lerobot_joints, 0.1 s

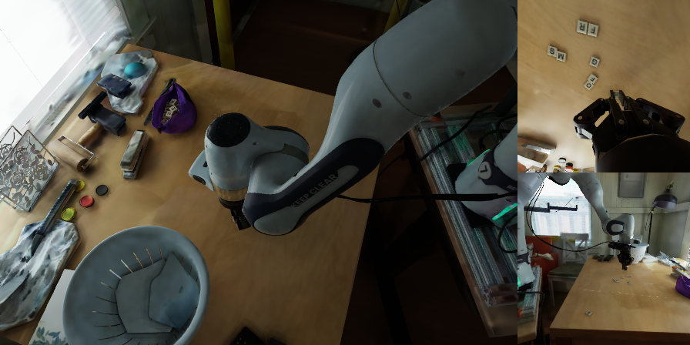R joints 19 37 -19 -114 21 149 -27, 608 -2 32, 1 0 -100, -23 97 -1, 17. Camera 586 342 821, -4 -50 -86, -100 10 0
{"j1.pos": 18.8, "j2.pos": 37.2, "j3.pos": -18.7, "j4.pos": -113.6, "j5.pos": 20.5, "j6.pos": 148.7, "j7.pos": -26.8, "grip.pos": 20}

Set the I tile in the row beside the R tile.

{"j1.pos": 10.9, "j2.pos": 29.7, "j3.pos": -15.0, "j4.pos": -123.3, "j5.pos": 14.8, "j6.pos": 151.8, "j7.pos": -54.5, "grip.pos": 0}
